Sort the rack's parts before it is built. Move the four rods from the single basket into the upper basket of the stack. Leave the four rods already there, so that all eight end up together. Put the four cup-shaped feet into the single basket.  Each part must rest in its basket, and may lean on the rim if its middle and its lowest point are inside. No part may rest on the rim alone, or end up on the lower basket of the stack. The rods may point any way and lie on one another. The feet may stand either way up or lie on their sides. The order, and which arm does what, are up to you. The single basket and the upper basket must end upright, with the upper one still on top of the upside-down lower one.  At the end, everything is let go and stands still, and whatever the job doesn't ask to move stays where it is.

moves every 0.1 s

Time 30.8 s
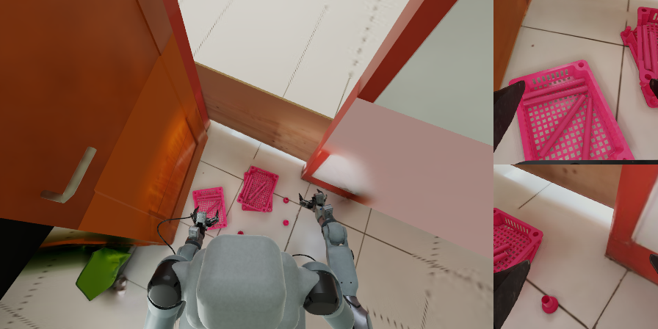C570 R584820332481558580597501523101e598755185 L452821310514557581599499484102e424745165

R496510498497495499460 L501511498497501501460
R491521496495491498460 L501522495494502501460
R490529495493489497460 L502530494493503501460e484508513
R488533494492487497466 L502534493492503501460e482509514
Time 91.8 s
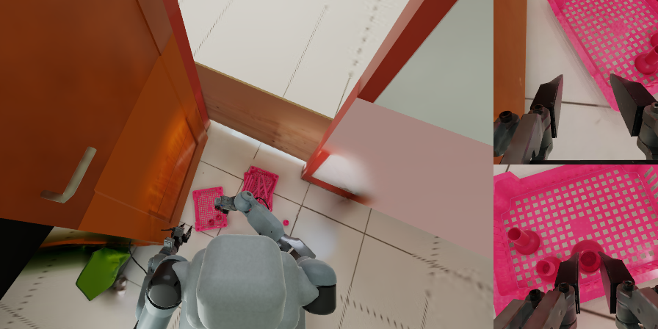C570 R459857315447584506511499599018e559778245 L420852290520570568596501471041e415743167

R498529500
R501524500500502500490e501498507
R503517501e506498509
R505515499
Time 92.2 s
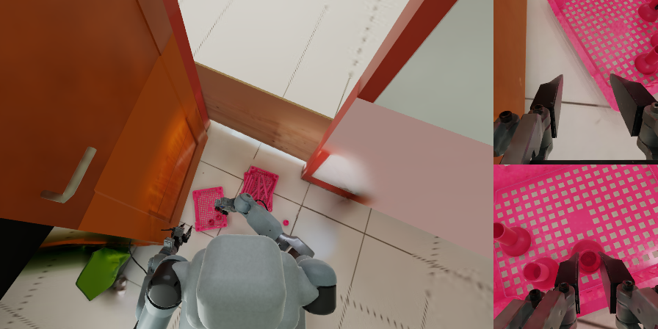C570 R458867315446584508513499599018e558778247 L420852290520570568596501471041e415743167

R502508500500499499514
R501503499499499500513
R500492500500500500510
R502485500e513497507
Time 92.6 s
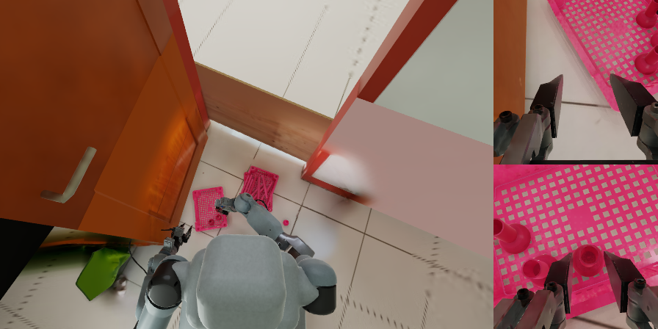C570 R458866315446584507513501599029e559778248 L420852290520570568596501471041e415743167

R500467500e518496509
R501455502
R496467502
R497488502
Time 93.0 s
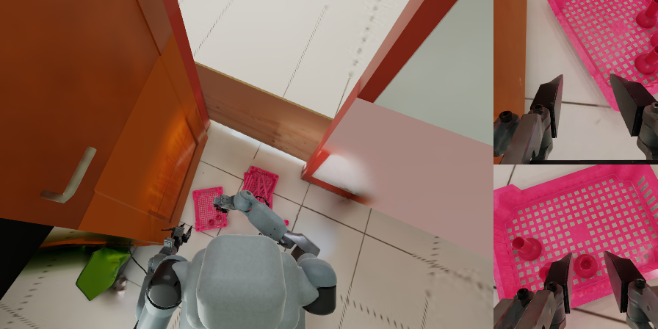C570 R458853315446584507513500599029e564777250 L420852290520570568596501471041e415743167

R502502499
R502502499
hold
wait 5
R511501499500496499507
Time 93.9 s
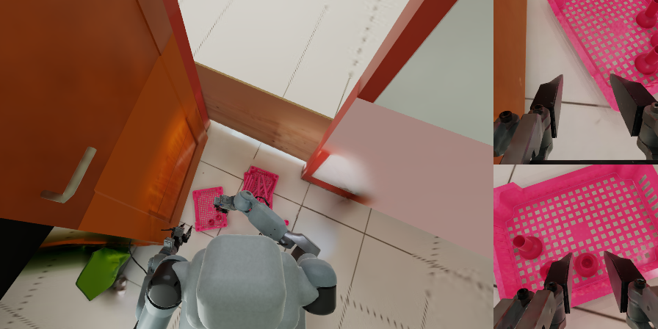C570 R459854314447584506512500599030e565776250 L420852290520570568596501471041e415743167

R522501497500492498507
R532500499500492498505
R532497499500492499500
R533498498501492499500
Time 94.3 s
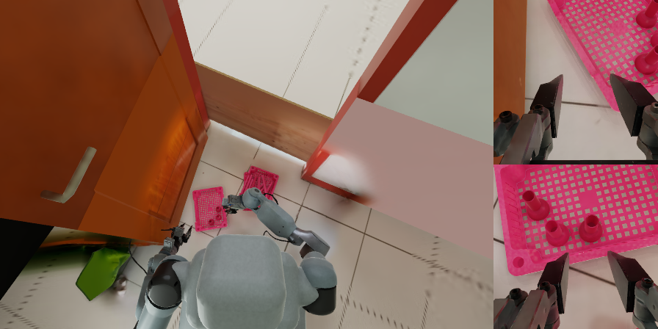C570 R470854313448586500501501600036e574774253 L420852290520570568596501471041e415743167

R533498498501491499500
R533498496500491499500
R533497498501492498500
R533498497501492498500
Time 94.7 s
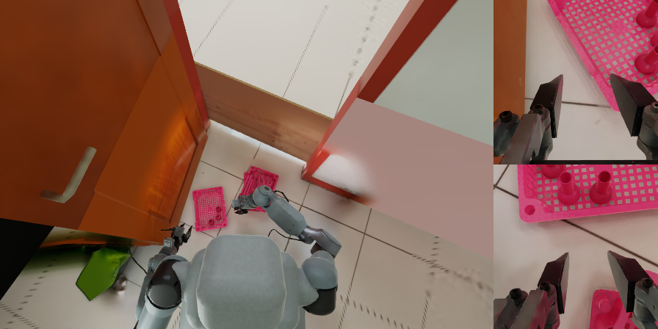C570 R485854311451587494489500599036e585770254 L420852290520570568596501471041e415743167

R532498497501491499500
R533499497501491499500
R533498497500492499500
R533498497500492499500
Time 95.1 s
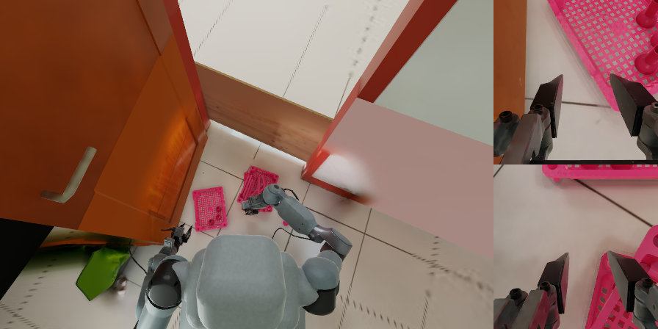C570 R501854308454588488475500597036e595765254 L420852290520570568596501471041e415743167

R534499498501492498500
R534499497501491498500
R533499497501491499500
R533499497501492499500
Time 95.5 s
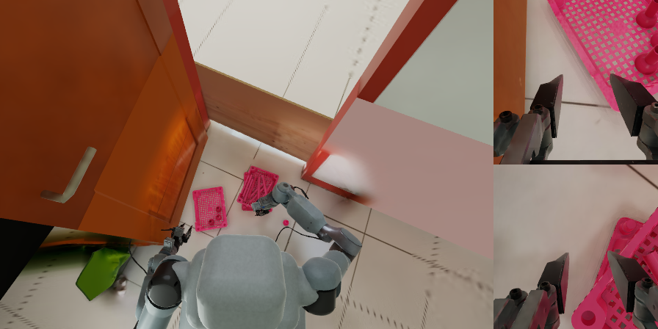C570 R515854307458589483463500593036e602760254 L420852290520570568596501471041e415743167

R534499496501492499500
R533498496501491499500
R533499497501491498500
R533499497501492498500
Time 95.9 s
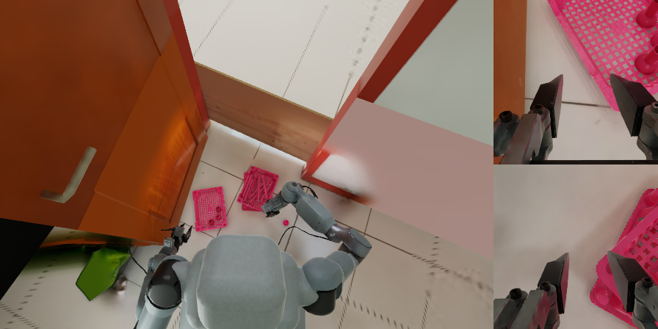C570 R529854304463590479451500587036e609755253 L420852290520570568596501471041e415743167

R534500497501492499500
R535500497501492499500
R535501497501492498500e516483503
R535502497501492498500e515482503
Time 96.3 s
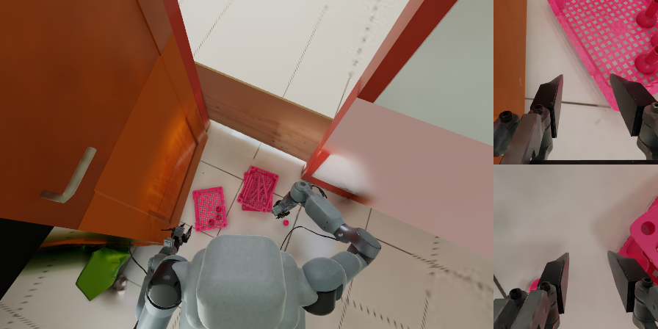C570 R544854302467591476441500581036e615749253 L420852290520570568596501471041e415743167

R535502497501491499500
R520502498501495499500
R518502499501496499500
R518501498501494500500
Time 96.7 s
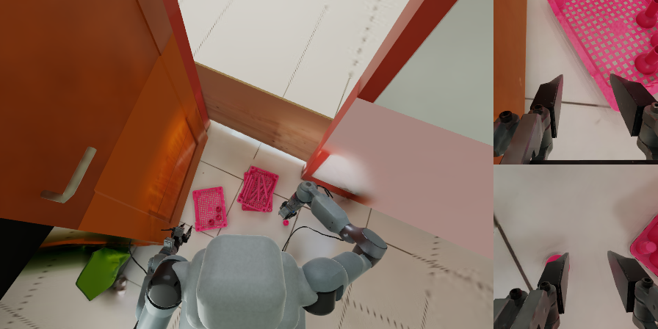C570 R553855301471592474434500575036e618745253 L420852290520570568596501471041e415743167

R518501500501496499500
R513501500501495499500
R512502499501494499500e504492505
R512502499500495499500e504491505
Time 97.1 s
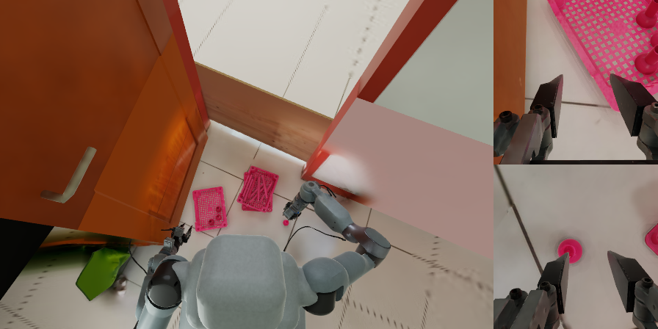C570 R559855300474593473428500570036e620743253 L420852290520570568596501471041e415743167

R510502499500495499500
R507503499501495500500
R507503498501495500500
R506503499501497499500
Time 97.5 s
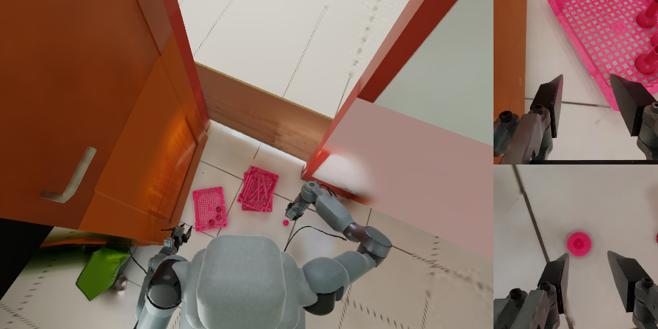C570 R563856299477593472424500564036e621742254 L420852290520570568596501471041e415743167

R505503499501496499500
R505503499501495500500
R503503499500496500500
R502501500e501496505
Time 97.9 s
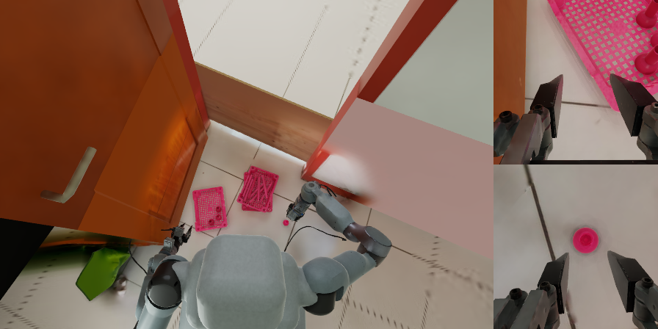C570 R564857299479594472420501560036e621741254 L420852290520570568596501471041e415743167

Re501496504
hold
hold
hold
R498510497
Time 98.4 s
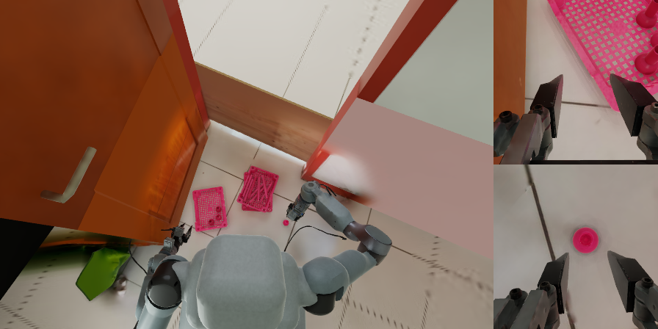C570 R564858299479594472420500560036e621741255 L420852290520570568596501471041e415743167

R496519494501500501500
R495524490
R496524490
R496520493
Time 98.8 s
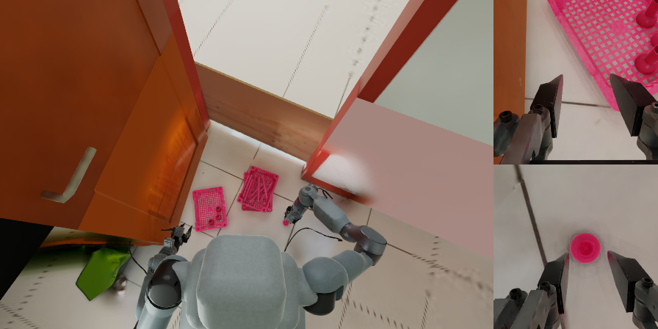C570 R562866296479594473420499560036e618744255 L420852290520570568596501471041e415743167

R497516494
R498510496
R498507497
R499504498500501500470
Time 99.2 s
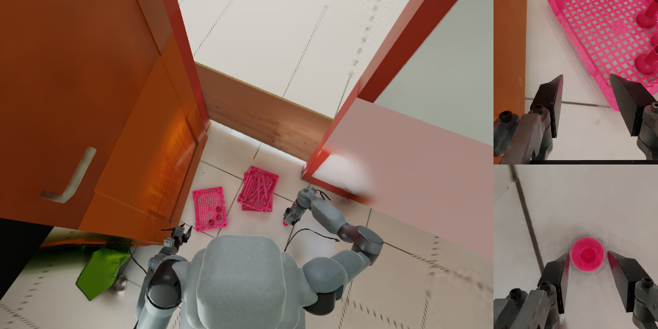C570 R562870295479594473420499560031e617746255 L420852290520570568596501471041e415743167

R499502499500501500470
R499501499500500500481
R499500500500500500489
R499491500500500500489
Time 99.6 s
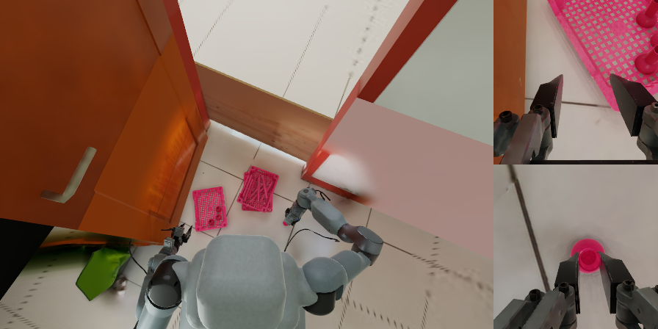C570 R562870295479594472420500561018e617746254 L420852290520570568596501471041e415743167

R499482500500500500489
R498476502
R497474502
R497474502
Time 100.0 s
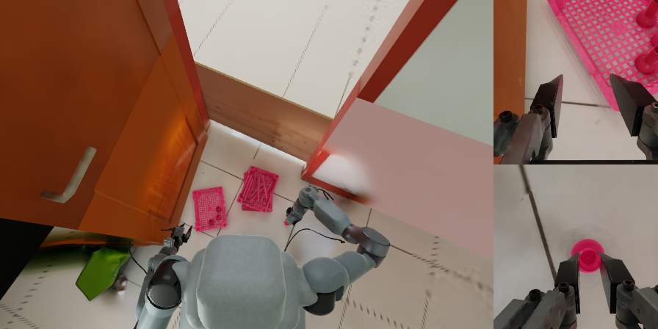C570 R562861294479594472421501561018e621742253 L420852290520570568596501471041e415743167

R497475502
R496485502
R497494502
R498498500
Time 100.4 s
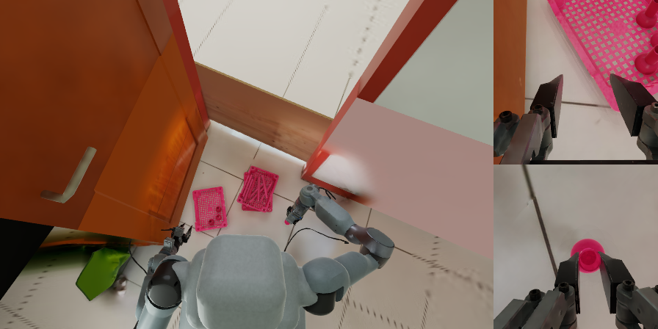C570 R562856295479594472420500561018e622740253 L420852290520570568596501471041e415743167

R498499501
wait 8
R490496502497502499490
R480492504493505497490
R471490509493506497490
R470490511493507497490
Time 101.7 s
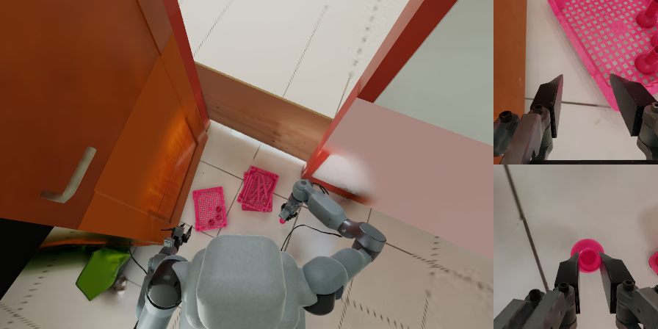C570 R554853296480592466424507565018e618743258 L420852290520570568596501471041e415743167

R471490510493507497490
R471491510493507498490e481499530
R470491510493508498490e481495532
R475493510493507496490
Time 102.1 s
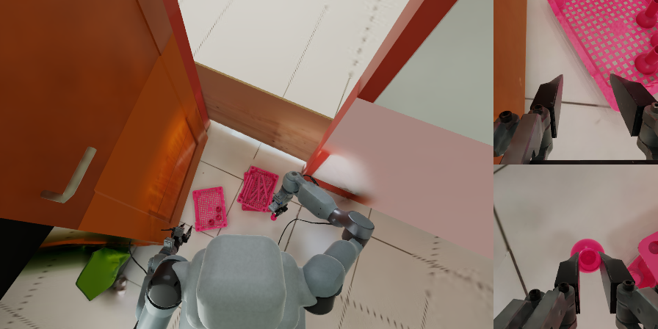C570 R539848301478588458433518572018e609745270 L420852290520570568596501471041e415743167

R472496508493507498490
R469499509493508499490
R472499509494509498490e479496524
R471500510494509499490e480492525
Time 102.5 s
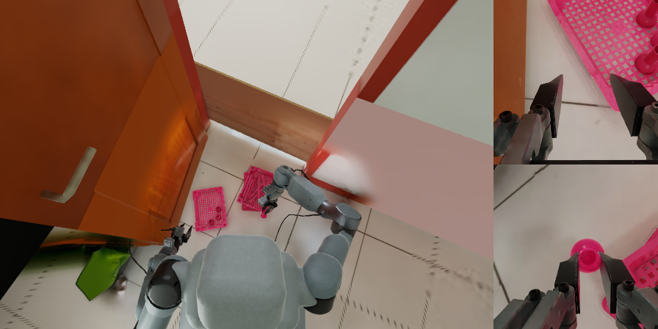C570 R525846304472583452442526577018e599747279 L420852290520570568596501471041e415743167

R473502511495509498490
R472503509495509499490
R472502508496509500490
R471502509496510500490e482498513
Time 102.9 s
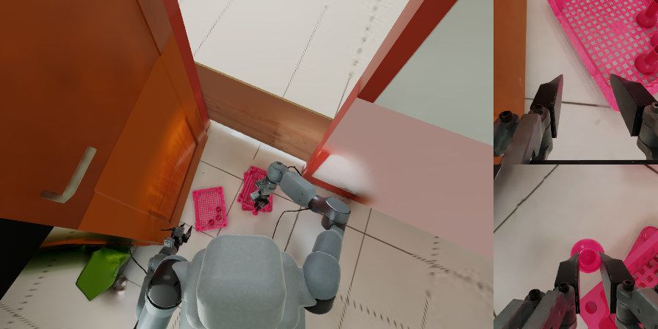C570 R512846308466579450453531582018e591748284 L420852290520570568596501471041e415743167

R469502509497510501490e483496513
R473503511498510500490
R472502509498511500490
R469502508499511501490
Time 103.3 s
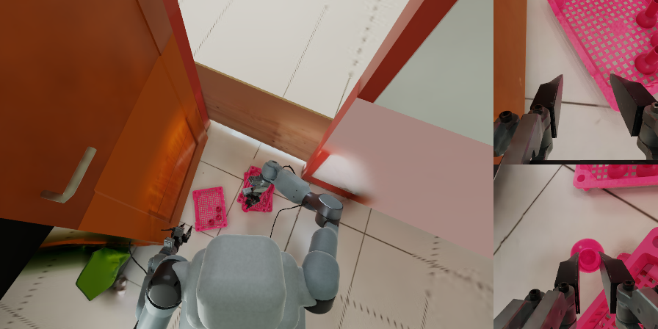C570 R499846313457577454466533588018e585748287 L420852290520570568596501471041e415743167

R467501508501510502490
R468501508501510502490e493503500
R468500507502510502490e494503500
R469502507504509501490
